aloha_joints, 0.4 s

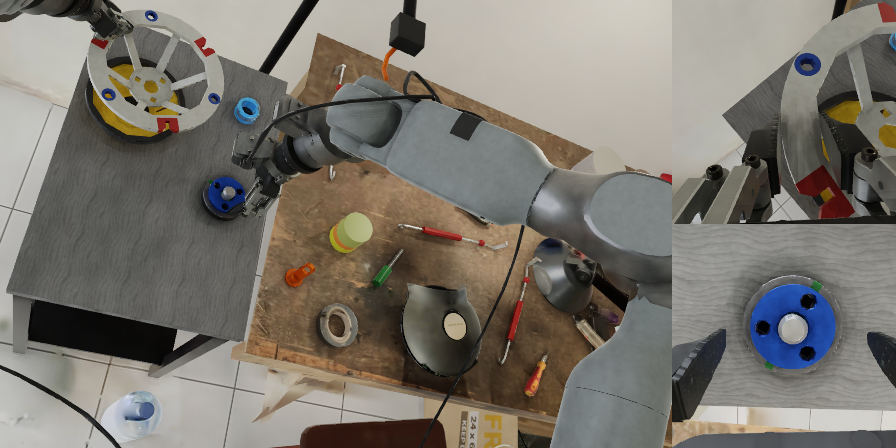R joints 41 80 -107 75 74 -24 -36, 510 32 50, -1 25 -97, 100 2 -1, 89. L joints -22 -34 69 -76 -73 30 22, 671 262 141, 50 -40 -77, -63 -78 -1, 25. Camera 82 235 926, 40 -37 -84, 11 -89 44
[-0.377, -0.595, 1.203, -1.318, -1.272, 0.519, 0.384, 0.25, 0.710, 1.389, -1.866, 1.304, 1.299, -0.425, -0.632, 0.89]

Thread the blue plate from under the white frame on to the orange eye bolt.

[-0.377, -0.595, 1.203, -1.318, -1.272, 0.519, 0.384, 0.00, 0.689, 1.392, -1.868, 1.296, 1.295, -0.422, -0.621, 0.89]
